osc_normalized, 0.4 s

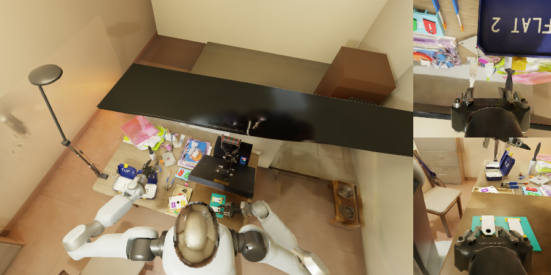R 243 -114 114, 17 80 -57, 98 -21 0, 29. L 574 323 180, 89 -22 -39, 19 98 -10, 54. Camera -101 -20 1455, 56 -2 -83, -2 -100 1

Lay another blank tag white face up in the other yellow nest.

[0.000, 0.000, 0.000, 0.000, 0.000, 0.000, 0.64, 0.165, 0.144, -0.001, 0.095, -0.009, 0.165, -0.07]
